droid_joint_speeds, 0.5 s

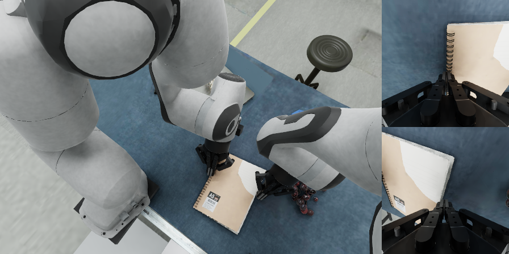R joints 38 6 -14 -160 27 139 -68, 219 -111 42, -47 9 -88, 30 -92 -26, 1. L joints -2 10 -29 -161 -36 147 -44, 197 56 25, -46 -19 -87, 8 -98 17, 1. Camera 0 -6 802, 34 24 -91, 57 -82 -1

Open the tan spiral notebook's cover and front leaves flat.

[0.00, 0.00, 0.00, 0.00, 0.01, -0.01, -0.01, 1.00, 0.00, 0.00, 0.00, 0.00, 0.00, 0.00, 0.00, 1.00]
